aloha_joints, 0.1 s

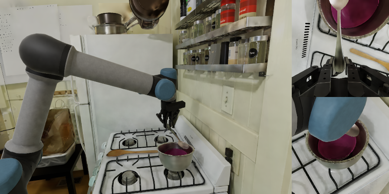R joints -184 -67 88 -115 -79 86, 661 135 192, 10 19 -98, -100 1 -10, 21. Camera 262 -520 517, 38 90 -22, 92 -40 -4
[-3.212, -1.176, 1.527, -2.004, -1.378, 1.506, 0.24]

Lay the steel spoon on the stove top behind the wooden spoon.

[-3.190, -1.184, 1.513, -2.000, -1.418, 1.349, 0.00]
